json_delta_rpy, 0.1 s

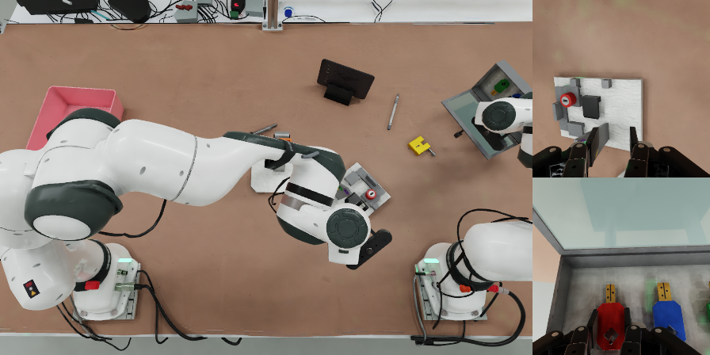R 432 -772 186, 36 -73 -58, 90 45 0, 30. L 109 -184 169, 26 -22 -94, -57 75 -34, 36. Camera -96 30 1036, 36 0 -93, 0 -100 0

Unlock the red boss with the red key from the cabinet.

{"right": {"grip": 0.00}, "left": {"grip": 0.40}}
